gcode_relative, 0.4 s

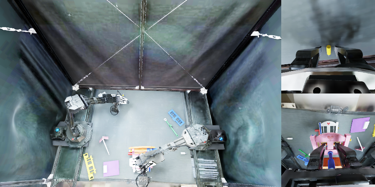R -197 -24 184, 0 -1 -100, -5 100 -1, 31. L 330 157 15, 48 -14 -87, 28 96 -1, 32. Camera -262 9 1215, 47 -1 -88, 2 -100 2

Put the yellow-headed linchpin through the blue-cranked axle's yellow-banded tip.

T1 G91 G1 X-0.1 Y0.1 Z-0.3 A0.0 B0.0 C0.0 S0.0
T2 G91 G1 X0.2 Y-0.1 Z0.5 A0.0 B0.1 C0.0 S0.0
